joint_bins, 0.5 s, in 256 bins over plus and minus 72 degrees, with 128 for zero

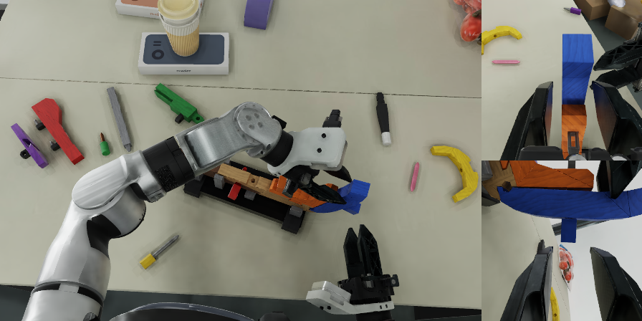R joints -2 -72 64 -27 -15 21 -67, 235 -167 90, 96 25 8, 0 -29 96, 26. L joints -78 21 -58 25 -43 21 -54, 280 -133 146, -19 -85 -48, -98 22 0, 30. Camera 62 -18 683, 41 6 -91, 14 -99 0

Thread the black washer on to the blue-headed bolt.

131 102 127 118 143 87 132 85 126 151 129 100 120 151 130 117
